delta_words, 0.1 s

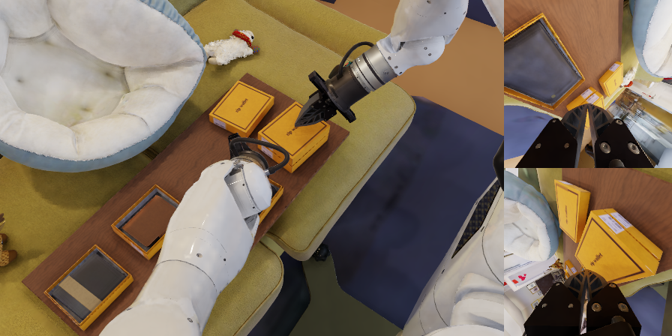R 106 857 689, -75 62 -20, 66 73 -19, 0. L 6 853 580, 11 71 70, -38 -62 69, 0. Camera 974, 0 83 55, 100 0 0

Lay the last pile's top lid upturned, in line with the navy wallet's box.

R right 19 down 1 away 27 tipnear 1 cw 2 tipright 2 L right 10 down 1 away 18 tipaway 2 cw 5 tipleft 3
